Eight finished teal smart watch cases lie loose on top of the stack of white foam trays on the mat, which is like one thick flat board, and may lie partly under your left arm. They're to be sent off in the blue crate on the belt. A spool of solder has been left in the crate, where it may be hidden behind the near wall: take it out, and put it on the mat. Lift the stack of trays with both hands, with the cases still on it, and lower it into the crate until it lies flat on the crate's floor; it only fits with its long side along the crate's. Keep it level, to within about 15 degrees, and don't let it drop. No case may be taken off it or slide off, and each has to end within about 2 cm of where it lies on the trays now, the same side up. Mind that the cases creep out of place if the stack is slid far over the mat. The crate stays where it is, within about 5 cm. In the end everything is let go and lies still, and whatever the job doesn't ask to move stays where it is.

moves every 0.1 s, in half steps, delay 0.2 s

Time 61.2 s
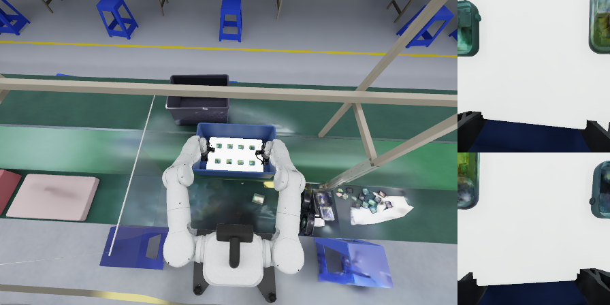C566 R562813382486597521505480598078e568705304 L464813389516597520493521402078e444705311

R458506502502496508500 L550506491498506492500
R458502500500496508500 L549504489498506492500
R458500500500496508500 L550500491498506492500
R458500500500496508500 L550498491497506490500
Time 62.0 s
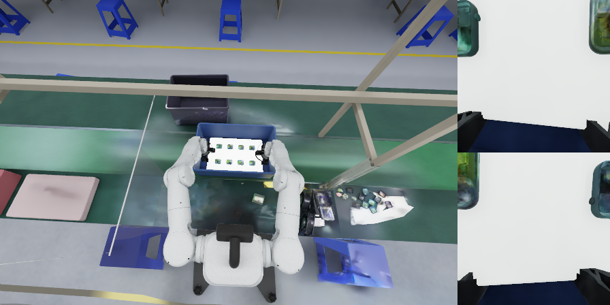C566 R562814383486597521505479598078e567706304 L464815389516597520493521402078e445707311

R458500500500496508500 L549498489497506490500
R458500500500496508500 L549498489497506490500
R458500500500496508500 L550496491497506490500
R472500500500496506500 L536498492498506494500
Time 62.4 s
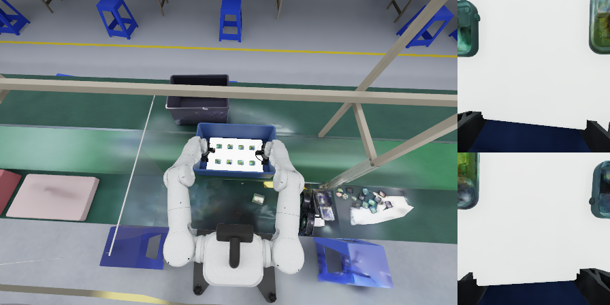C566 R562814383486597521505479598078e567706304 L464814389516597520493521403078e445707311

R486502499500496502500 L522500493498506498500
R498502498500496498500 L510500493498506500500
R510502497500498494500 L500500494500504504500
R512488497 L498484494
R512474497500500496500 L496472496498500504500
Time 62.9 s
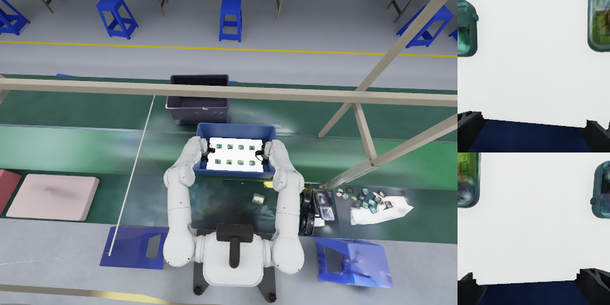C566 R563814382487597521503479598078e567705304 L464814389515597520491521403079e445705311

R508444502 L498444500
R504426502 L500426500
R504404504 L502404502
R504394502 L500394500e469434482
